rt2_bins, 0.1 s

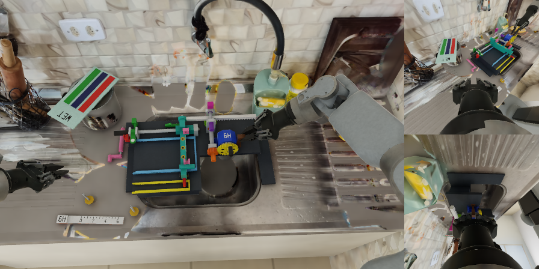R 569 -200 115, -2 70 -71, -100 -3 0, 14. L 467 303 161, 49 -39 -78, -63 -78 0, 21. Camera 126 -62 952, 48 -2 -88, -4 -100 0

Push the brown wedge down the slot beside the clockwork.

0 128 128 126 128 128 128 255 128 128 128 128 128 128 203
